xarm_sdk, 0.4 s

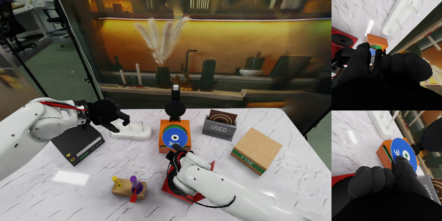R 451 -69 110, 99 12 0, 0 -2 100, 0, tips 12 -142 183, 11 -162 186, 10 -130 121, 20 -128 110, 29 -125 98. L 459 151 229, -13 -22 -97, 86 -51 0, 24, tips -40 139 182, -37 182 183, -16 137 116, -2 136 108, 9 134 100. Camera 74 -30 702, 71 1 -71, -1 -100 -2
right.set_servo_cartesian([450.5, -69.2, 110.0, 89.9, -1.3, 96.8])
right.set_gripper_position(0)
right.move_thumb(12.4, -141.5, 183.5)
right.move_index(11.2, -161.6, 186.0)
right.move_middle(10.1, -129.8, 121.1)
right.move_ring(20.1, -127.7, 110.4)
right.move_little(28.9, -125.3, 98.1)
left.set_servo_cartesian([459.5, 151.2, 229.5, 179.8, 15.0, 59.0])
left.set_gripper_position(201)
left.move_thumb(-40.0, 139.1, 182.2)
left.move_index(-37.4, 181.6, 182.7)
left.move_middle(-16.1, 136.5, 116.3)
left.move_ring(-1.9, 136.3, 108.1)
left.move_little(9.4, 134.0, 100.3)

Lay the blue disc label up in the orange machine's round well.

right.set_servo_cartesian([450.3, -69.8, 96.7, 89.3, 0.1, 96.7])
right.move_index(11.2, -161.6, 186.1)
left.set_servo_cartesian([460.1, 151.7, 231.0, 179.7, 15.0, 59.0])
left.set_gripper_position(219)
left.move_thumb(-39.4, 139.6, 182.1)
left.move_index(-37.0, 181.1, 182.5)
